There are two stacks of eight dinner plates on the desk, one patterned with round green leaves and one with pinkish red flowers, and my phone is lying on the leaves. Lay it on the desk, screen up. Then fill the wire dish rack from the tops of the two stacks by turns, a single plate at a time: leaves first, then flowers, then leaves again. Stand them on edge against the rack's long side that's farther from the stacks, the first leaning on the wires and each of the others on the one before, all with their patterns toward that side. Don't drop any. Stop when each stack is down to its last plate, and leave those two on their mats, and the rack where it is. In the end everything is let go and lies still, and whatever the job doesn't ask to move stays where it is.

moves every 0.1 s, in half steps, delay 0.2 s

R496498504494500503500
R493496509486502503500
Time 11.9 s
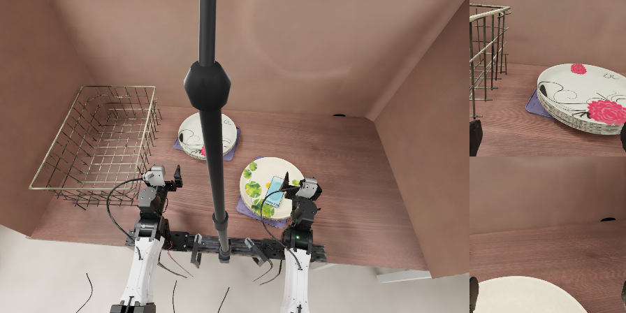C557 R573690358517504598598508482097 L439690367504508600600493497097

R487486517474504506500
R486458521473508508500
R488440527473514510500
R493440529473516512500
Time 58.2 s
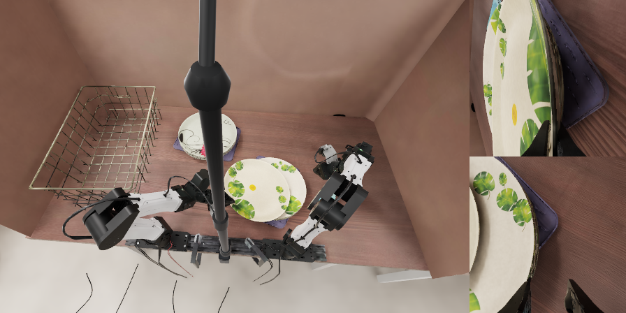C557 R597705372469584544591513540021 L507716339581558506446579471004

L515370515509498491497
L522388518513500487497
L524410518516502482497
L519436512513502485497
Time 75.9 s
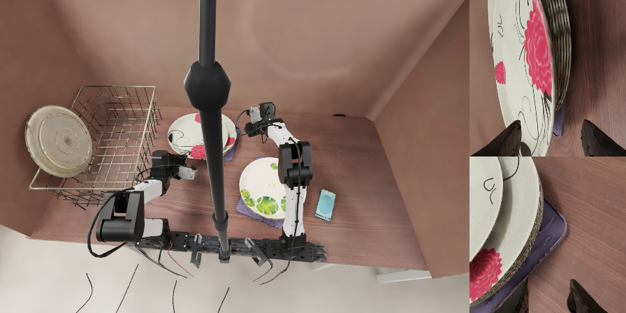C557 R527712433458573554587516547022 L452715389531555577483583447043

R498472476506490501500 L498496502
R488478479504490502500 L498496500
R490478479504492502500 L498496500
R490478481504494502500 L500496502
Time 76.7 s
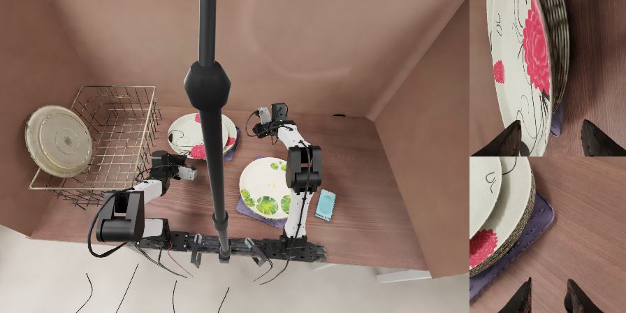C557 R534706429455570555585515550021 L451715389531555577484583447043

R498504498
hold
hold
hold
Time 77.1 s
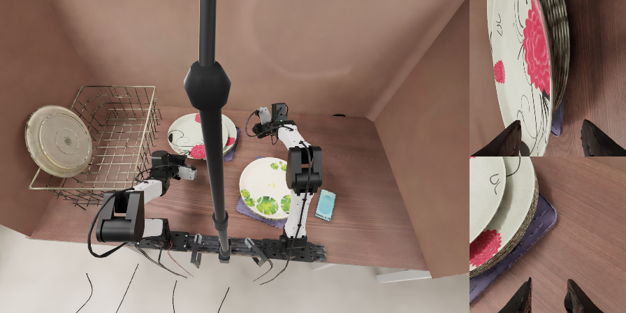C557 R533706428455570555585515551021 L451715389531555577483583447043

L500506520502508498500
L502514540504516498500
L513528551500516496500
L527526556500514496500
L533524555502510498500
L533526557500506498500
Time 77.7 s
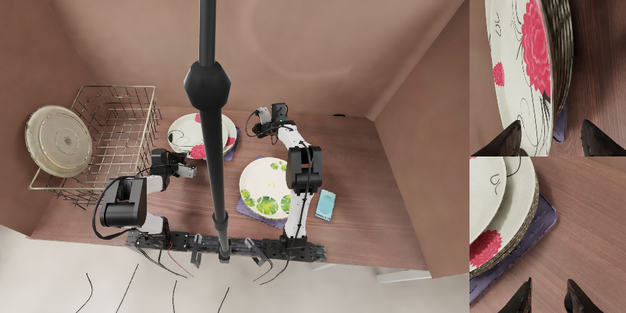C557 R533706428455570555585515551021 L451718395534554577482584449043

L529520538
L518510522
L509492511500500498460
L507480507500498498460
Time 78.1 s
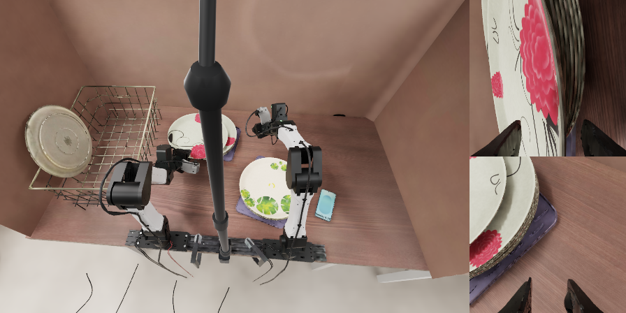C557 R533706428455570555585515551021 L454721401537554576480584450043

L507480507500498498482
L507484507
L507454509
L507420509
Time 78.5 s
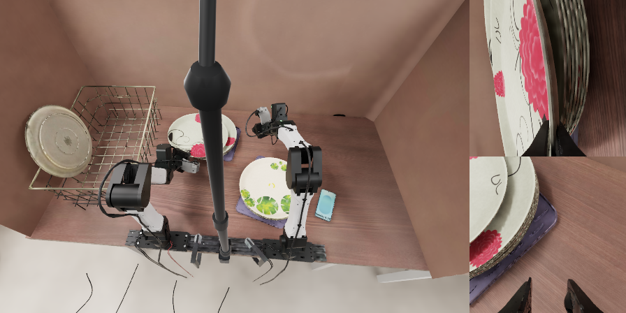C557 R533706428455570555585515551021 L454720401537554576481584450004

L507392511
L508374519510500497497
L510390527516502497497
L513408533522502496497
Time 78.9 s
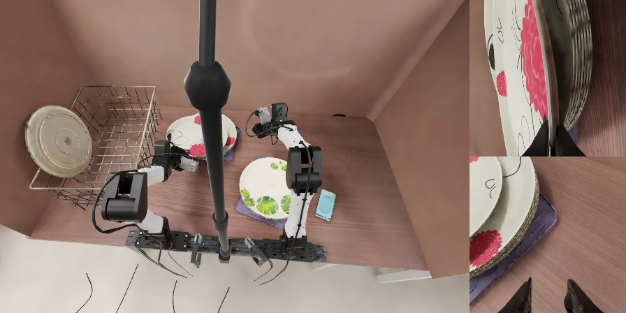C557 R533706428455570555585515551021 L453714398535560572480580443004

L513434529518502496497
L514450521514502497497
L514452521512502497497
L514452521514502497497
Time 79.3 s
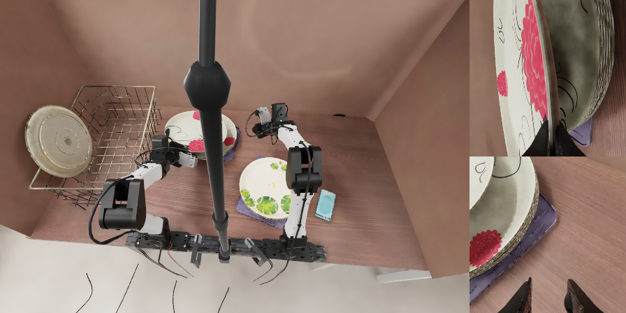C557 R533706428455570555585515551021 L453708400535558573481581445004

L510456519512502497497
L505468514510502497497
L503480510506502497497
L504490504
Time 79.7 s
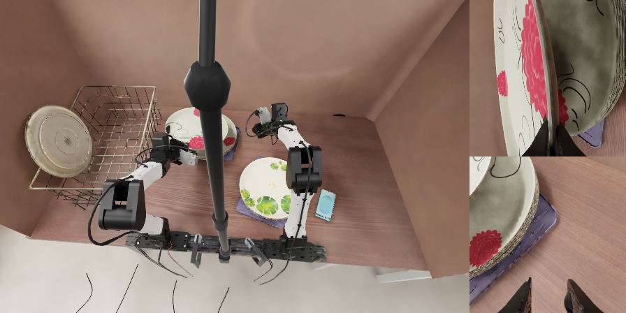C557 R533706428455570555585515551021 L454704401536556575481583448004

L504496500
L504498500
hold
hold
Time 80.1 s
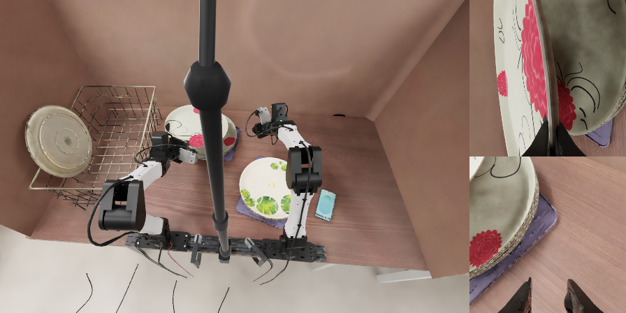C557 R533706428455570555585515551021 L454702402536554576481584449004

hold
hold
hold
hold
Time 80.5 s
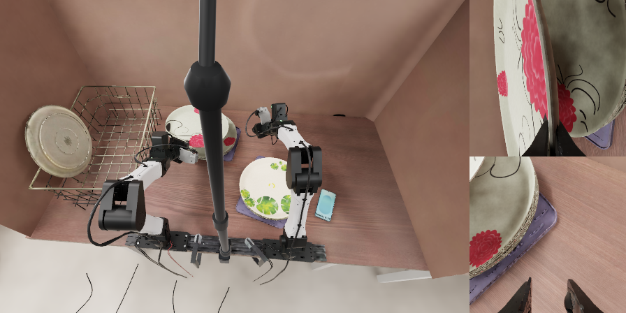C557 R533706428455570555585515551021 L455702402537554576481584449004

hold
R517500484500502496500 L504478500500494500497
R533500469499502492500 L510456497500490500497
R565498444499506484500 L518414494500482498497
R588496426498508476500 L518386494500474498497
R615500413497510470500 L516368497502466498497
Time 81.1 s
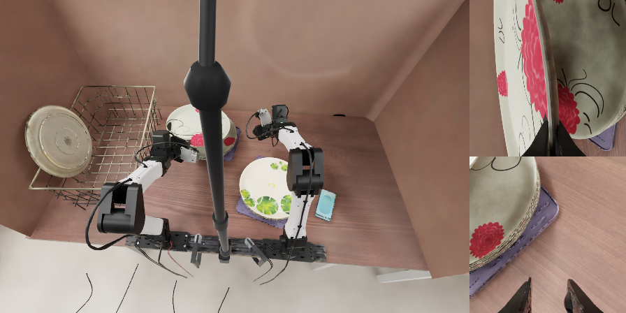C557 R534706424456571555585514550021 L457698401537554575482584448004

R624502408497510468500 L510360499502460498497
R624506406497510466500 L490370499500448498497
R622510405495508464500 L472382499500438496497
R618512403495508464500 L449408497500432496497
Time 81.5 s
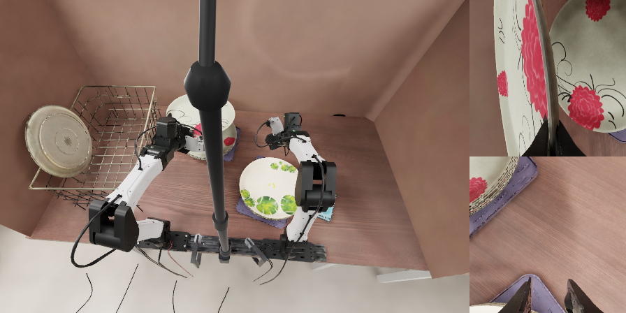C557 R550704409469577556589503545021 L465675399532554578489584446004

R618514403495506466500 L431426496498426496497
R610530410493506470500 L417448495498426496497
R601544417494504474500 L411460498498426496497
R580564431492500483500 L407478498496426498497
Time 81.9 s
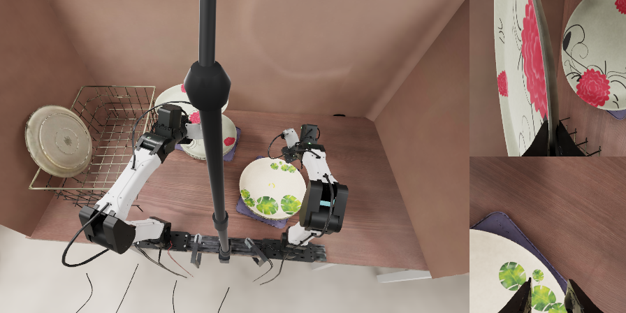C557 R568703392485581557591489540021 L463658396514555582506583444004

R565570444493498489500 L409488498496426498497
R546568458493496495500 L408500500494428501497
R535560465496494498500 L405506498494428501497
R522548476498494502500 L401508497494428501497
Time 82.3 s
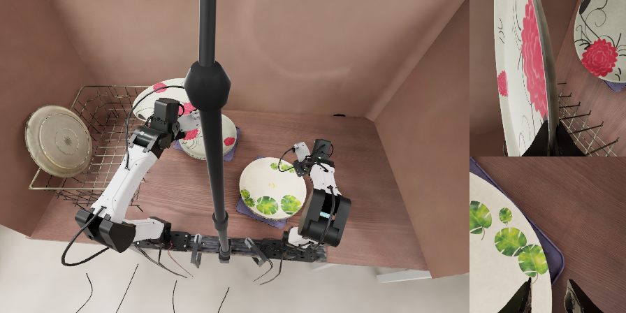C557 R582712381495583555591481537021 L452650394492556582528581448004

R514540481496494504500 L397506495494428503497
R505528488496494504500 L389506494494426503497
R501522492496496504500 L387506494494426505497
R500518496497496506500 L389508492494426505497
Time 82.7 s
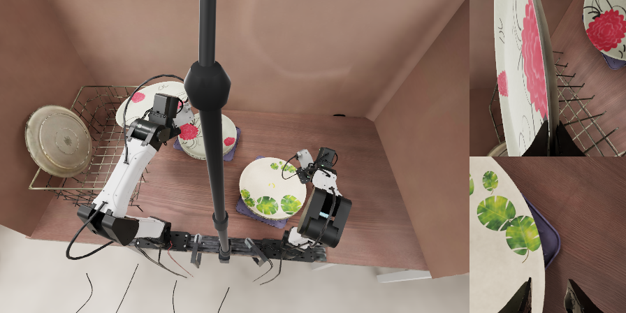C557 R586717377496583555590479538021 L442649392473561575546576454004

R500518496497498506500 L391510492494428505497
R500516496497498506500 L389518492492430501497
R500518496495498507500 L387522494490432499497
R500518496495498507500 L387536496487436493497
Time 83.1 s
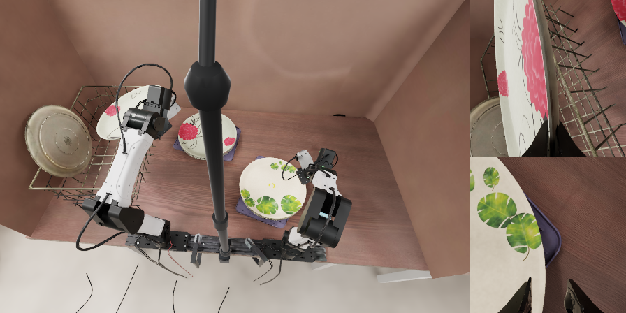C557 R586717377496583556590479538021 L429648390456565562562572468004

R500514498 L392550500485442487497
R500504498 L400566505480454480497
R498500500 L410578508477464472497
L423586511477474468497
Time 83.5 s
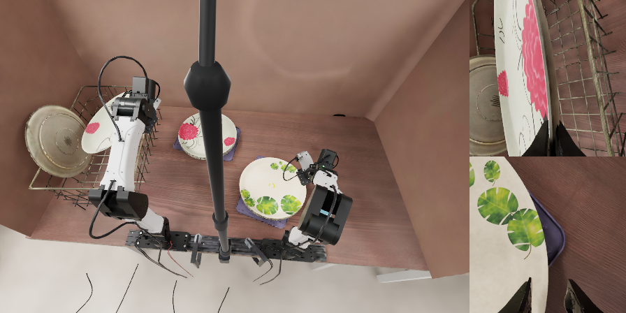C557 R586720376493584554590482539021 L414651390448572546577563487004

L433588510477480468497
L445582509477484472497
L450576506478486474497
R502496502 L460564502480490480497
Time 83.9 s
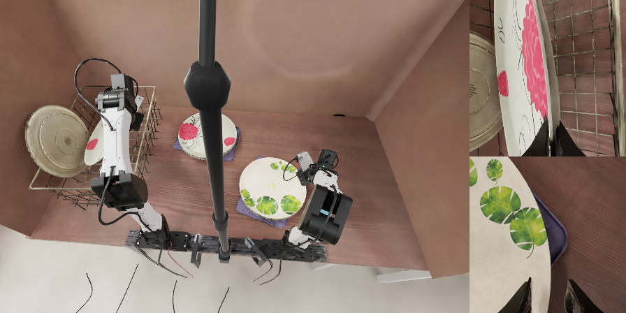C557 R586720376493584554590482540021 L403660393458583536588546496004

R502496504 L464556497481492486497
R502496504 L473546492483494493497
R502496504 L477538490482496500497
R502496504 L479536488482496502497
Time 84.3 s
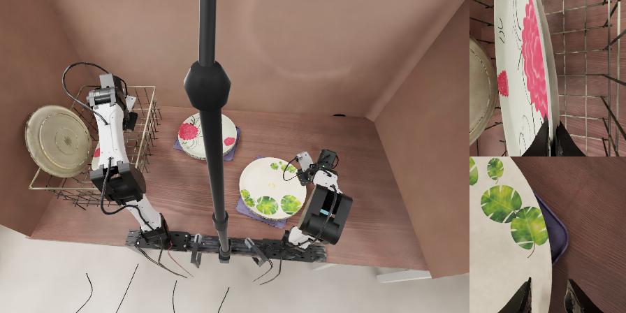C557 R586720376492584553590483540021 L399665395468589533594534498004

R502496504 L477536488482496504497
R502496504 L477536488480494504497
R502496504 L475536486480494506497
R502496504 L477532488482496506497
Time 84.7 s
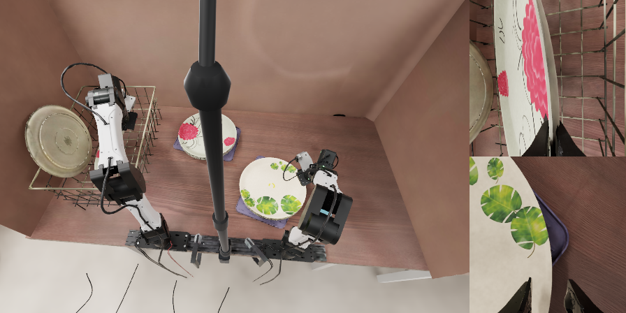C557 R586720376492584553590483540021 L399665395470590533595532498004

R502496504 L481518490489496507497
L489510489492498505497
L495508492494500503497
L497508494
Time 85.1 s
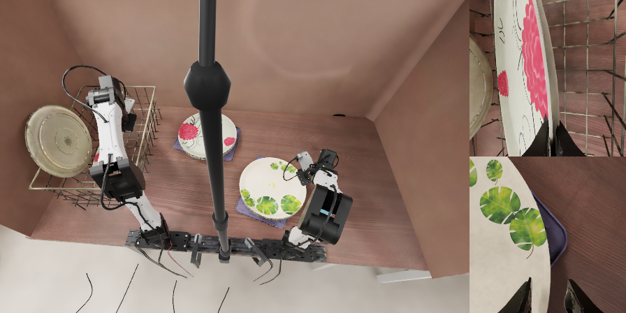C557 R586720376493584554590483540021 L396668394468591527594533499004

L500508496
L502508498
L502508498
L502506498
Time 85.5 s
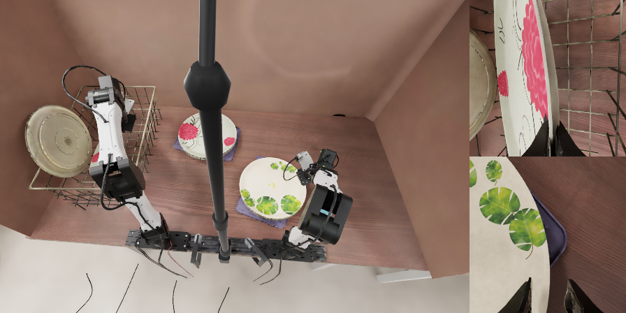C557 R586720376493584554590482540021 L396669394467591526594535498004

L502504500
hold
hold
hold
